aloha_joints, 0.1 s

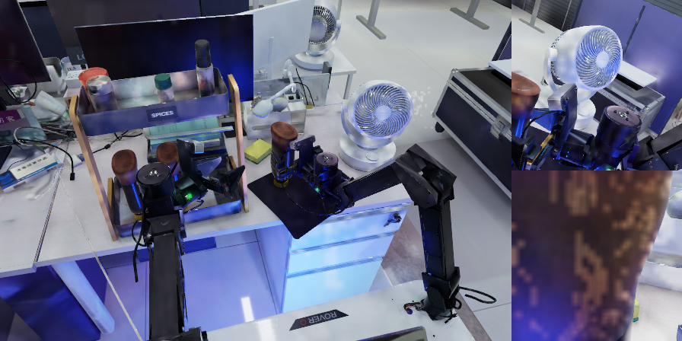R joints 29 114 58 53 13 1, 500 -60 152, 95 29 -8, 29 -96 1, 87. L joints 1 57 48 11 60 -20, 286 158 338, 51 -86 1, -81 -47 35, 87. Camera -286 236 867, 71 -17 -69, -24 -97 0
[0.012, 0.996, 0.835, 0.193, 1.046, -0.358, 1.00, 0.501, 1.990, 1.019, 0.922, 0.229, 0.015, 1.00]

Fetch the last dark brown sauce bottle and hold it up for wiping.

[0.012, 0.997, 0.833, 0.181, 1.047, -0.354, 1.00, 0.491, 2.023, 1.062, 0.902, 0.211, 0.014, 1.00]
